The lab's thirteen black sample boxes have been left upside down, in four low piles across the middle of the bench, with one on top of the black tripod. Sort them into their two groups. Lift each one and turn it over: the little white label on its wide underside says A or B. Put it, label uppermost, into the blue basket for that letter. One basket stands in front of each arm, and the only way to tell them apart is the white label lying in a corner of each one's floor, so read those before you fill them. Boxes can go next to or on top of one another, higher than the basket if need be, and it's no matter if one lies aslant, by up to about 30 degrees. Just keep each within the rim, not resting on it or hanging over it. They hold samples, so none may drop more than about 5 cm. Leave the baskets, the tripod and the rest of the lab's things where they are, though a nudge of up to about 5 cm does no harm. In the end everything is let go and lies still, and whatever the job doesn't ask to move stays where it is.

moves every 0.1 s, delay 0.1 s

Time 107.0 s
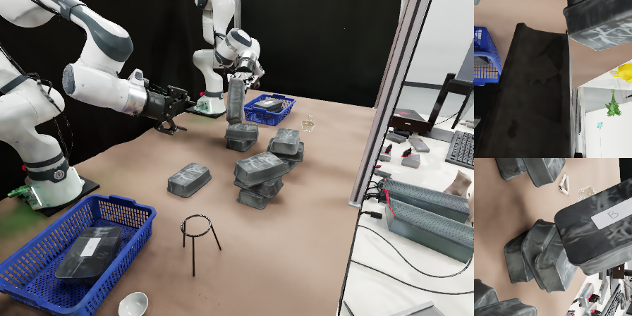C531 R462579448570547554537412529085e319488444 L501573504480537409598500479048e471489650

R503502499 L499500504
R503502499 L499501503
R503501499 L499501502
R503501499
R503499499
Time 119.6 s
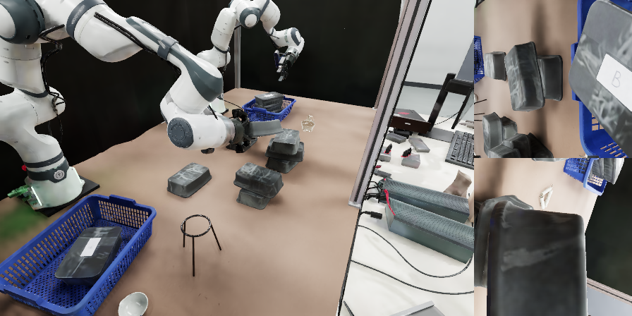C531 R512590449550534580485413546050e380504423 L565594647451549428528587541067e509503650

R502496511491485488490 L499500455501503500500
R503496511491485487490 L501499453500502500500
R503497511492485487490 L503499453500501499500
R504498511492486487490 L503499452499501499500
R504499511493485487490 L503499450499502499500
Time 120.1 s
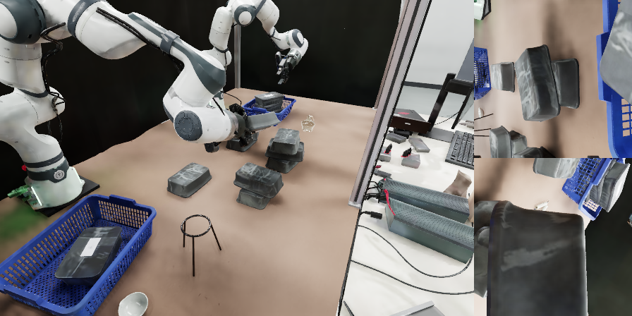C531 R511587453544535583469419550050e380505424 L562594632447548430528588539067e505501646

R505500511493485488490 L503499451
R505500511493485487490 L503499451499502500500
R506501510493485487490 L503499450
R507502510493486487490 L504499452499502500500e495499495
R507503510494485487490 L504500451
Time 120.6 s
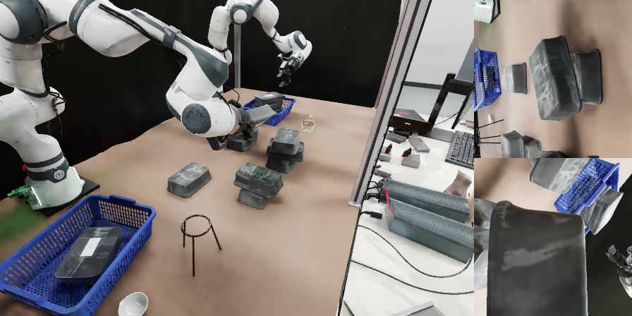C531 R510584458537535586450430550050e381505424 L560593613442545432529589535067e502500643

R507503510494485487490 L504499450499502499500
R507503510494485487490 L505497451500502499500
R507503510494485487490 L505497451500502499500
R507502510494485486490 L506498450500502500500
R507502509495485486490 L507499451500502500500
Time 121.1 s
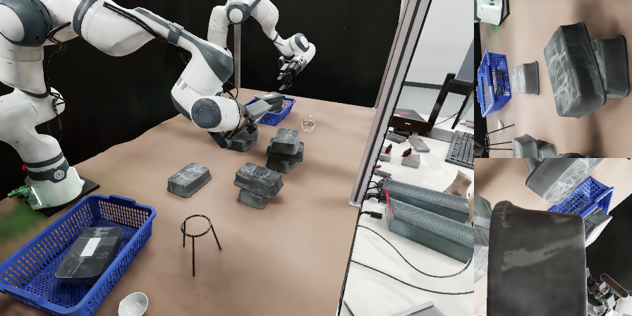C531 R509582463529536589434441546050e383506424 L558592595439543433529590531067e500500640

R506502509495485486490 L507501450500503499500
R506503509495485486490 L508503450501503499500
R506503508495486487490 L509506450501503499500
R506503509496486487490 L509508449502503500500
R506503509496485486490 L509511449502504500500
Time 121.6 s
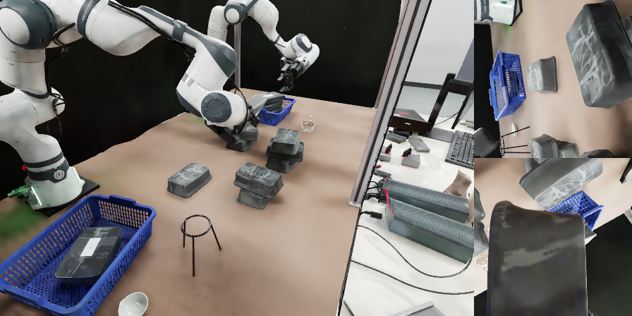C531 R509580467523536591420454538050e384508424 L555589578436540435529592528067e500502636

R506503508496485486490 L510513450502504500500
R507503508496485486490 L510514449502504500500
R507503508496485486490 L509514447502504500500
R507503508496485486490 L509514448502504500500
R506503508497485486490 L508513447501504500500
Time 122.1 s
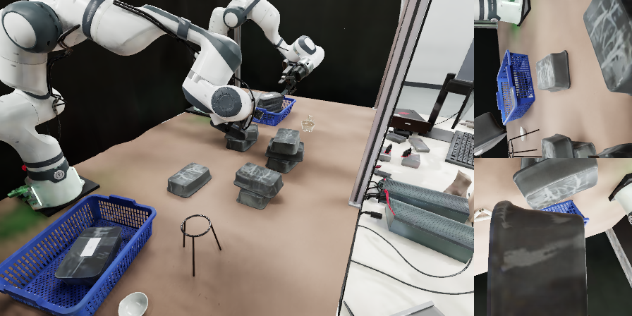C531 R508578472515536592409468528050e386509425 L554589560432538437529592525067e501506629

R506503508497485486490 L508513447501505500500
R506503507497486486490 L508513448501505500500
R506503506497486486490 L507514447501505500500
R506503506498486486490 L506514447501505501500
R506503506498486487490 L506514450501505501500
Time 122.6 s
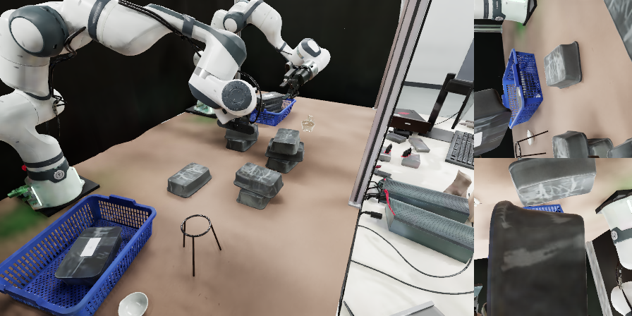C531 R508575476508536593403483515050e388511425 L553588543429537440529593523067e503511623

R507505503498489490490 L506515462501504501500
R507506502498490491490 L507514468501503501500
R507506500498490491490 L507513472501503501500
R506506500499491491490 L506511473500503502500
R506506499499491492490 L506511475500503502500
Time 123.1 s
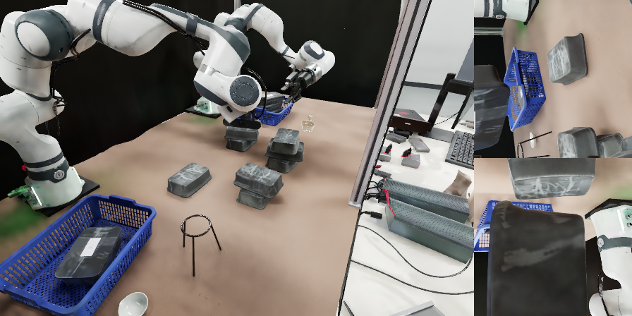C531 R508574479504537593401492508050e390513425 L553589533427537442530593522067e504516618

R506507499499492493490 L505512478500503502500
R506508498499493494490 L506512482500502502500
R506508498499493495490 L506512484
R506508497499493495490 L506511485
R506508497498494495490 L505511484500502502500
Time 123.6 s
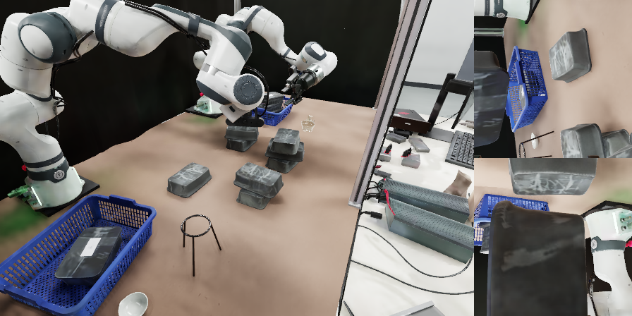C531 R508574480502536593400496504050e391514425 L552589528427537443530593522067e505519617

R506508497498494495490 L505511485500502502500
R506508497499495496490 L505512487
R506508496499495496490 L505512490
R506508495499495497490 L506512492
R506508495499496497490 L506512493
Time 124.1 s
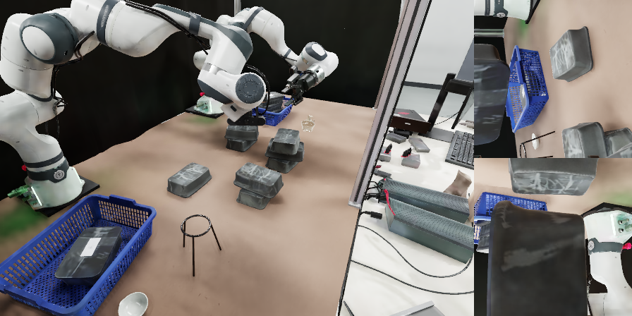C531 R508574481501537593400497502050e392515425 L552589526426537444530593522067e506521616

R506509495499496497490 L505511494
R506507495500497497490 L505511494
R506502495500498498490 L504511494
R505498496 L503509495
R503495497 L502505497
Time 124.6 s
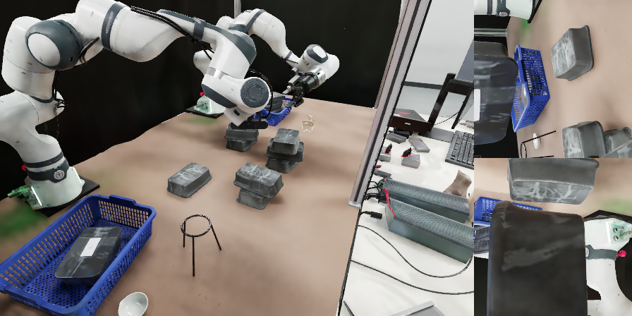C531 R509577479499537593400499499050e394518424 L554592525425536444529593521067e508523615

R500495499 L501501498
R499497501 L500497500
R498499502 L500496501
R497500501 L499497502
R498500501 L499498502
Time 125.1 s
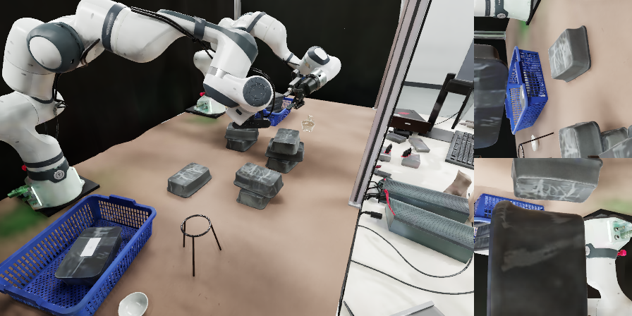C531 R510575479499537593400500498050e395518424 L554592524425536445529593521067e509525614

R498500500 L499498502
R498500500 L498498502
R498500500 L498498502
R498500500 L498498502
R498500500 L498498502
R498500500 L498498502
R498500500 L498499502
R498500500 L498500501
R498500500 L498501500
L498502500
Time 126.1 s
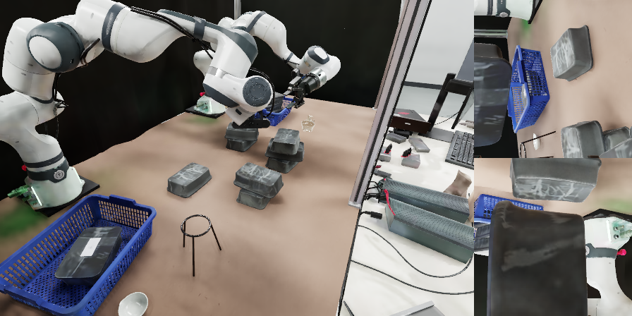C531 R509575479499537593400499499050e394518424 L554591525425535444528594521067e509524614

L499502499
L499502499
hold
R502501499
R502501500 L501502500
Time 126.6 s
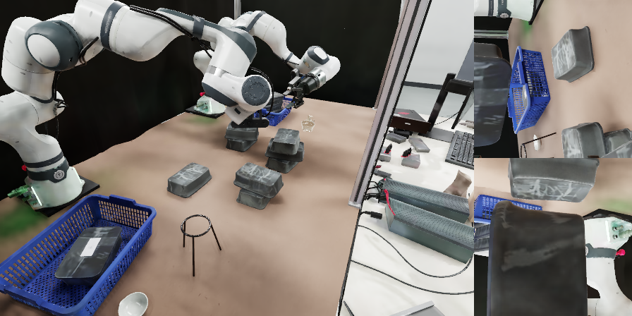C531 R509575479499538593400499499050e394517424 L553591524425535444528594521067e508524614

L502502500
L502502500
L502502500
L502502500
R490502490500500496490 L500505501500502499521
R479503480500501492490 L498508503500503499521
R470504471500502489490 L497511504500504500520
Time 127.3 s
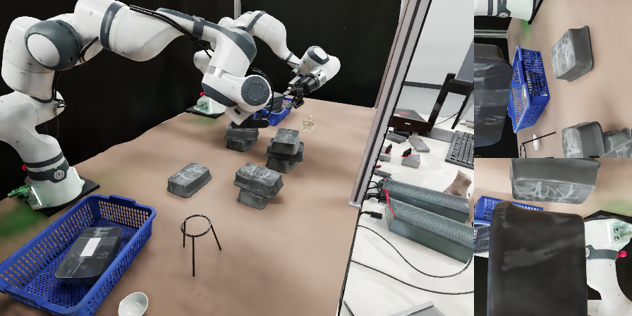C531 R507577477500539592400503499050e391514423 L553592525425536444529593521084e508524614

R462501466501502487490 L495514505500505500508
R459498465501503486490 L494516505500506500500
R460497468502503486490 L493517505500507501500
R461497470502504486490 L493517505500508501500
R462497472502504486490 L494517505500508501500
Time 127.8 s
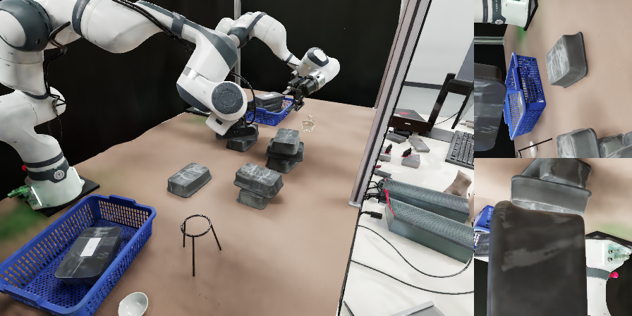C531 R493580462507541591401517500050e380505422 L552596526423536447530593520088e509526613

R464497473502504486490 L495517505500508501500
R464497472502504485490 L496516505500508501500
R465496472501504485490 L497516505500508501500
R467496472501504485490 L497515506499508501500
R467495472501504485490 L498515506499508501500
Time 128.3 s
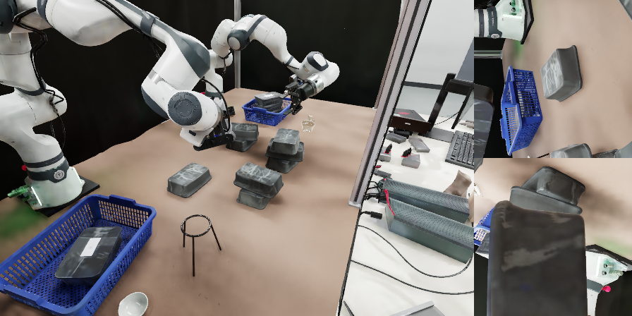C531 R480582451515541590405530502050e369498422 L549600527421536451531593519088e510528612

R468495472500504485490 L498515506499509501500
R468495473500504485490 L498515506500509501500
R468494473500504484490 L498515506500509501500
R468494473500504484490 L498515506500508501500
R469493473500503484490 L498515507499508501500
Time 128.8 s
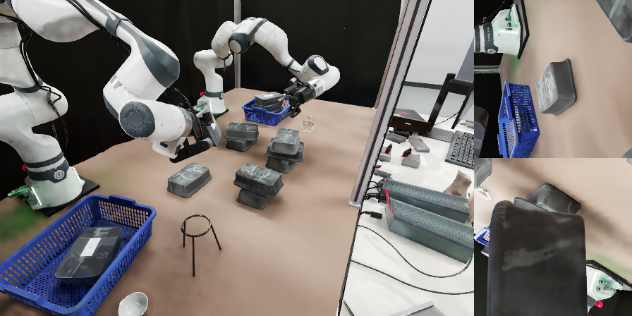C531 R466584437525542587411545503050e358493423 L548604529418536456532593517088e511532611

R469493473499503485490 L498515507499508501500
R469492473499503485490 L498515507499508501500
R468492473499502485490 L498515507499508502500
R467492473498502485490 L497515507499508502500
R466493472497501485490 L497515507499508502500
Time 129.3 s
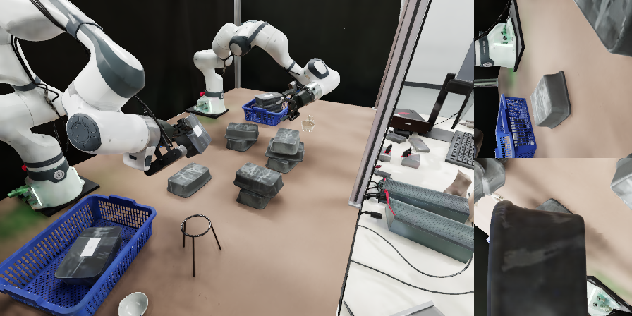C531 R455585426534541585418557505050e350490424 L546608530416536460533593515088e512534610

R465493472497501486490 L498515507499508501500
R464494472496500486490 L498515507500509501500
R463495471495500486490 L498515508500509502500
R464495472495500487490 L498515508499508502500
R464495471494500487490 L498516508499508502500
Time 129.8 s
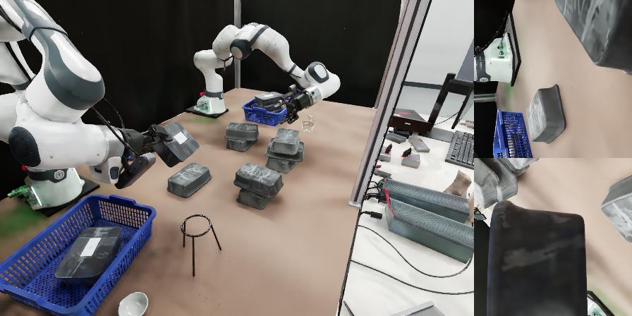C531 R442587414543541581427569504050e343489425 L545612531413536465533593514088e513538609

R465494471494500487490 L497516508499508502500
R465494472494500487490 L497515508499508502500
R465494471494500487490 L497514508499508502500
R465495471493500487490 L497514508499508502500
R466495471493500487490 L498514508499508502500
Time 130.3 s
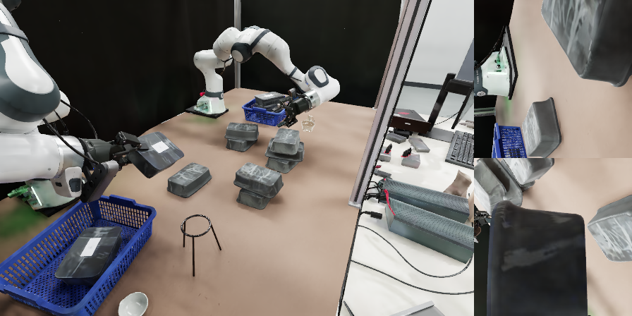C531 R429589401550541576437578499050e338488426 L543616533412536470534593512088e514542608

R466495471493499487490 L498515508499508502500
R465494470493499488490 L498515508499508502500
R466494470493500488490 L497515508499508502500
R466495469492500488490 L497515509499508502500
R466496469492500488490 L497515509499508502500
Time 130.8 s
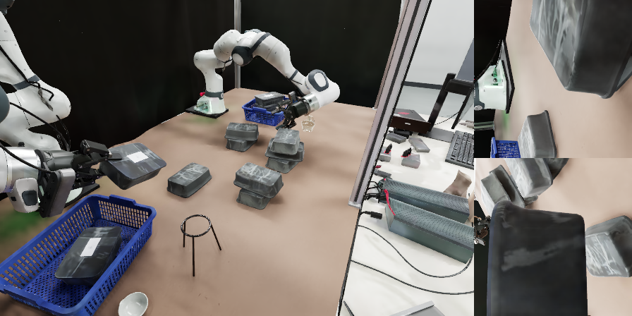C531 R415590389557541571447585493050e334488425 L541621534410536475534593510088e515545608

R466496469492499488490 L497514509499508502500
R466497468492499489490 L497514509499508502500
R467498467492499489490 L497514509499508502500
R468499465492499490490 L497514509499508502500
R468503463492499490490 L497515509499508503500
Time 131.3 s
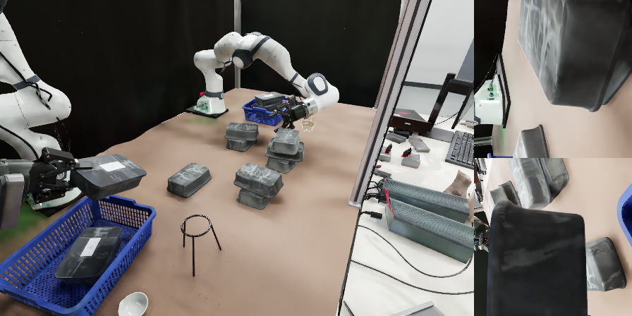C531 R402591379564541565458589485050e332488423 L540625536409536480535593508088e516549607

R468507461491498491490 L497515509499509503500
R471510463492498492490 L497515509499508503500
R475519467494497493490 L491523512499511503500
R479527471495497494490 L483532515499514503500
R484528476496496495490 L481533515499514503500
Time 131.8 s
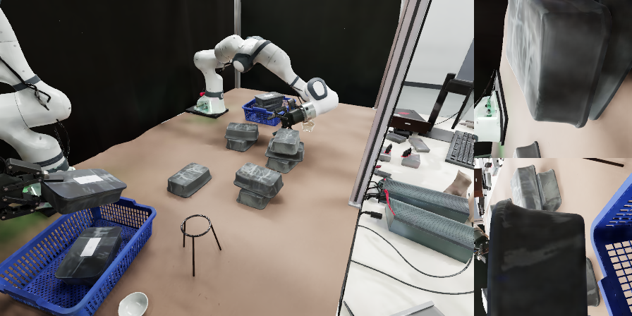C531 R391595368570542558465591477050e332489418 L537630538407535487535594505088e516554606

R489535481498496496490 L472531512499513502500
R493539483499497497490 L465527511500511502500
R497530485499497497490 L471517508500508502500
R501531485499498497490 L469511506500505502500
R504529485499499497490 L472508506
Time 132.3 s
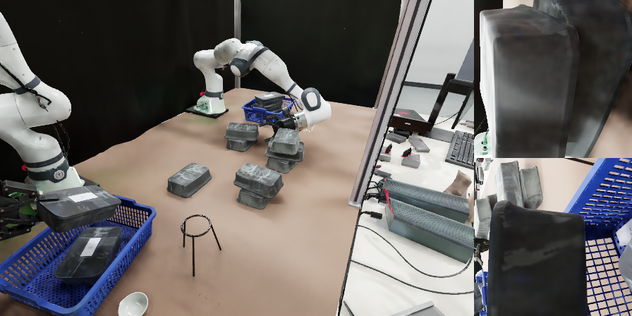C531 R387608367568542560467591474050e338493408 L526639540406533498533594501088e513557602

R505528485499500497490 L474505507
R506521485499500497490 L481501507
R507518486499500497490 L482499506
R508516486499500497490 L484498506
R509515486499501497490 L485499506
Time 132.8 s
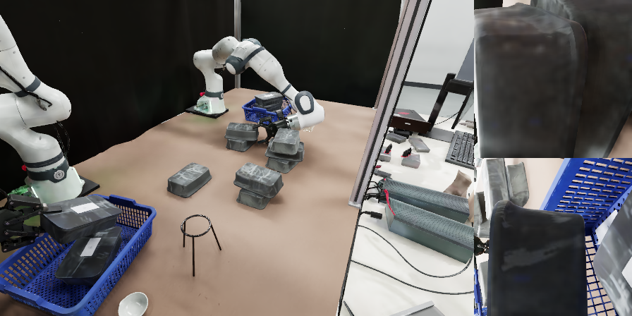C531 R386615367568542560466591474050e341495402 L519641540406533499533594501088e508554600

R509514486499501496490 L486500506
R508514487499500496490 L487500505
R507513487499500496490 L488501505
R507513486499500497490 L489501505
R508513486499501497490 L489501505
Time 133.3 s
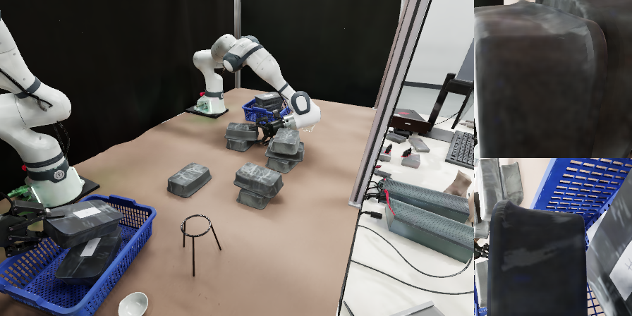C531 R386620367568542560466591474050e343497399 L514642540406533499533594501088e505551598

R508510486499501496490 L492500505
R508507487499501496490 L495499505
R507505487499500496490 L497499504
R507503487499500496490 L498499504
R507503487498501496490 L499499503
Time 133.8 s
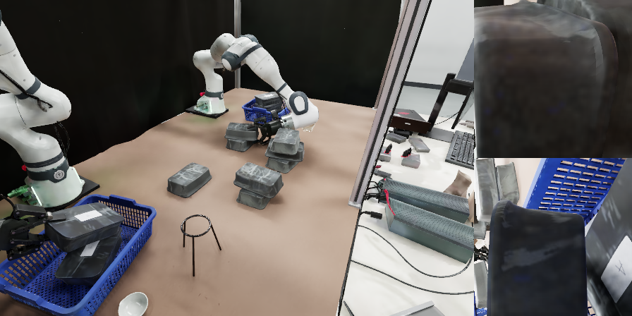C531 R386621366568542560467591474050e344499397 L513642541406533499533595501088e504550598

R507502488499501496490 L499500502
R506503490499500497490
R504502494
R502501497
hold
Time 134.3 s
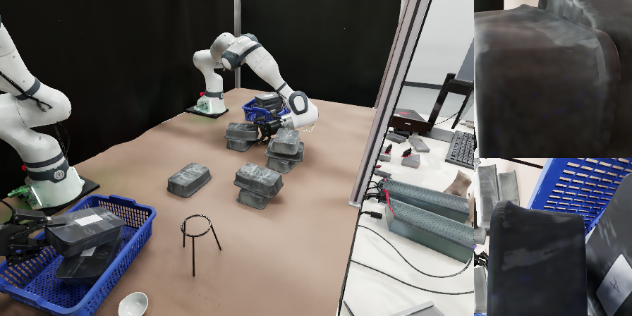C531 R388623363569541559469591473050e345500395 L513642541406533499533594500088e504549598

R500497501
R500497501
R500497501
R500497501
R500497501
R500497501
R500498501
R500498501
R500498501
R501500501496501504528 L500494500500500500460
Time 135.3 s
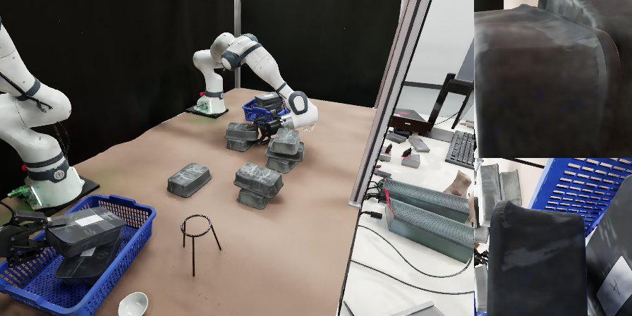C531 R388623363569541560469591473050e345500396 L513642541406533499533594500088e504548598

R502503502493501508528 L499489500500500500460
R500511502490501512528 L498483500500500500460
R499516504488500515522 L497479500500500500460
R495519505488500517509 L496478501501500500460
R492521506488499518500 L496479502501500500460
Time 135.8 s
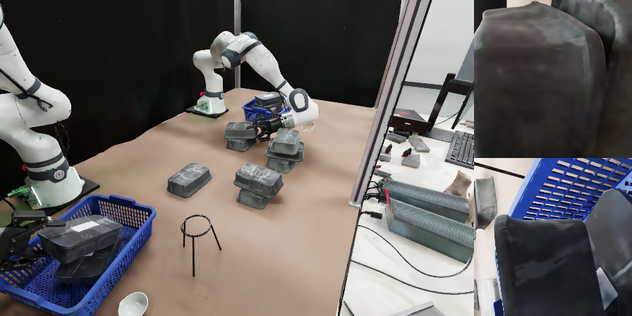C531 R389627360565556552459583462078e345497400 L513636541406533499533594498056e503545599

R490519506490499517500 L496470503502500500460
R489516506491499515500 L497461503502499500460
R489513505492499514500 L497454503502499500460
R486505502494499511500 L496448501500499501460
R484497499497499508500 L494444499498499502460
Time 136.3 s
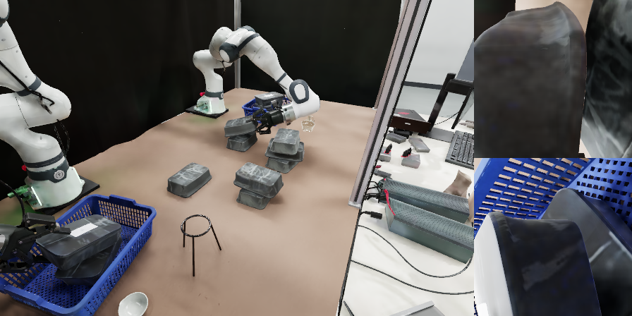C531 R387632360557569546448573455078e344494406 L513625540406535499535594497051e501538600

R483492496498499506500 L492445498497499502460
R479483492499499505500 L490450495494499501490
R476475489499499504500 L488454492490499501490
R479463490500499503500 L487462491488499501490
R483454492500499503500 L487470490487499501490
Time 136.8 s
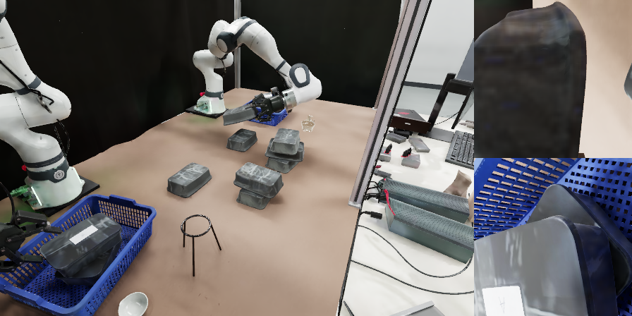C531 R381625356555570545447571453078e339492411 L510607538406535496535592485050e497527604

R487450495500499503500 L489477488487499500490
R496451504501498503500 L490481486487498500490
R502453512501497502500 L490482484486498500490
R505459517502497502500 L490482483486497501490
R513471525502496502500 L490481482486497501490
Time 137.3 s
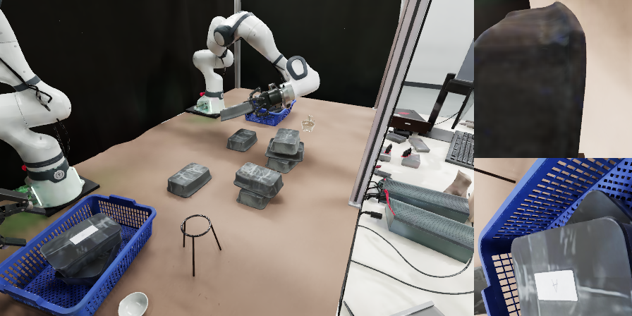C531 R383606357557568546450573454078e332489420 L507602535407536492537588470050e494522607

R520482533502495502500 L491480482486496501490
R524491539503494502500 L491480481485496501490
R526496543503494502500 L491479481485497500490
R528496543503495501500 L490479481485497500490
R529496541503496500500 L490478481486497500490
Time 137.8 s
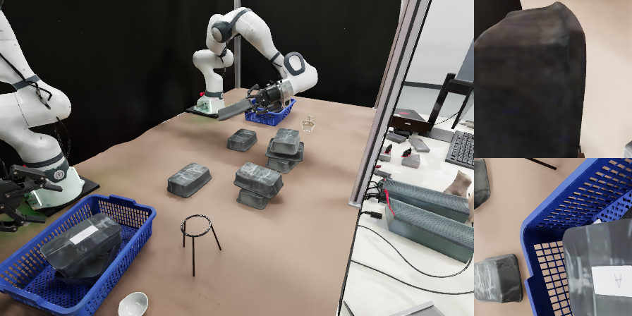C531 R392602370554565553455576453078e329488427 L505598531408537487539581456050e492518609

R531494540503497499500 L490478481486497500490
R532494539503497498500 L490478481486497500490
R532494539503498498500 L491478481485497500490
R532495539503498499500 L491478481485497500490
R532495539503498499500 L491478480485497500490
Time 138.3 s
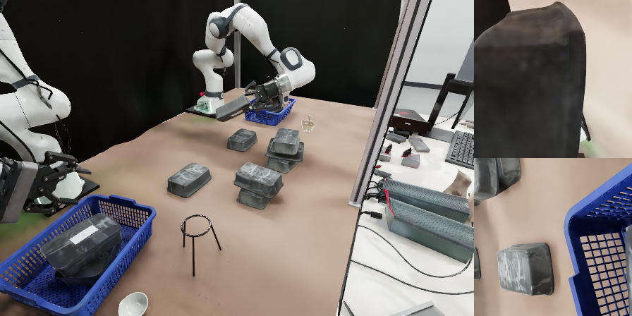C531 R404599384553560560461580454078e328487430 L502593526409538482541571443050e489514611

R532495538503497499500 L490478481486496500490
R532496538503497499500 L490478480486497500490
R532496538503498499500 L490478481486497500490
R532497537503498500500 L491477481485497499490
R532497537502498500500 L491477481485497499490
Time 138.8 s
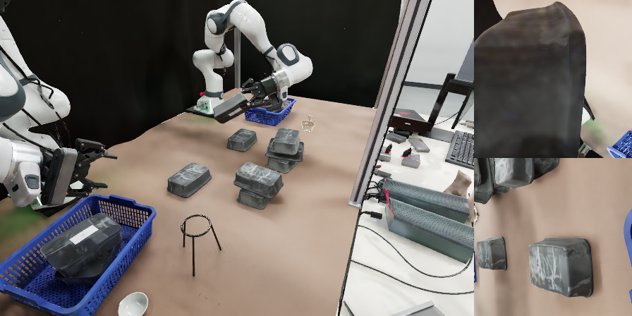C531 R417596398552554567468584457078e329487432 L500589522411538476544559432050e487510614

R532497537502498500500 L491477481485497499490
R531497537502498500500 L491476481486497499490
R531497537502498500500 L491476481486497499490
R531498537502498500500 L492476481486497499490
R531498537503498500500 L492476481486497499490
